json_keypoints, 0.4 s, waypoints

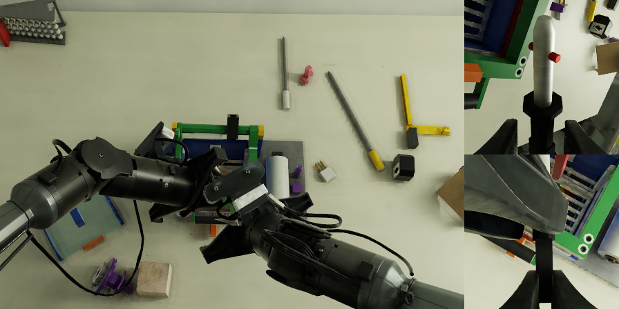R 215 -40 166, 45 21 -87, 49 -87 5, 10. L 251 -6 168, 11 -75 -65, 33 -59 74, 31. Camera 3 2 849, 42 -3 -91, 0 -100 4
{"right": {"points": [160.9, -64.7, 270.1, 207.5, -26.8, 165.2, 222.1, -52.7, 166.5]}, "left": {"points": [238.5, 84.0, 245.5, 259.7, -21.3, 186.2, 243.0, 8.7, 148.8]}}

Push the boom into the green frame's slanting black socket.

{"right": {"points": [160.8, -64.8, 270.0, 209.9, -31.0, 165.4, 219.7, -48.5, 166.3]}, "left": {"points": [239.9, 79.1, 241.8, 261.3, -23.2, 179.3, 247.6, 1.5, 148.2]}}
